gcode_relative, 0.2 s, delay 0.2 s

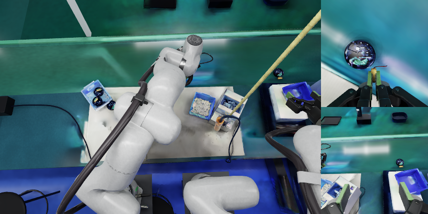R 351 -542 380, 83 1 -56, 1 -100 -1, 91. L 624 -162 31, 0 0 -100, 61 -80 0, 9. Camera 63 -5 1114, 33 0 -95, -3 -100 -2

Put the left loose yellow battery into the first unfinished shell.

T1 G91 G1 X0.0 Y0.0 Z0.0 A0.0 B0.0 C0.0 S90.7
T2 G91 G1 X3.4 Y5.9 Z0.1 A0.0 B0.0 C0.0 S0.2
